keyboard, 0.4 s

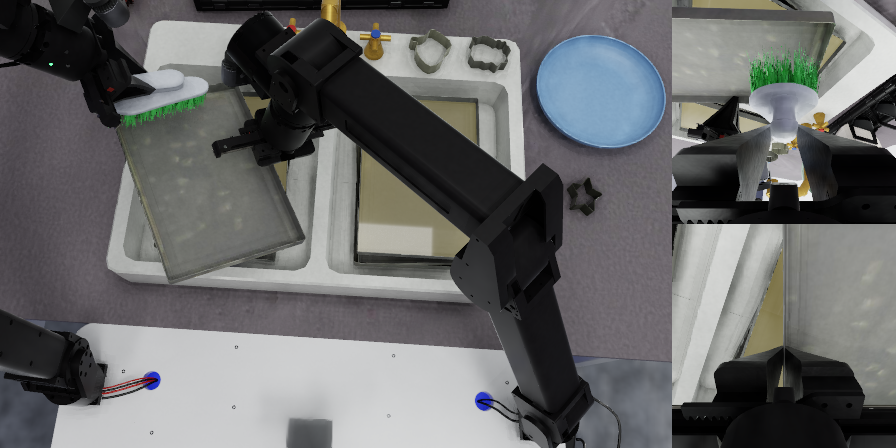R -83 698 322, -30 95 1, -88 -28 -38, 2. L -221 576 362, 46 87 19, -43 2 90, 23. Camera 816, 1 95 31, 100 -1 0

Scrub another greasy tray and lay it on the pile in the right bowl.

R> w2 x2 L> d5 f18 w5 x23
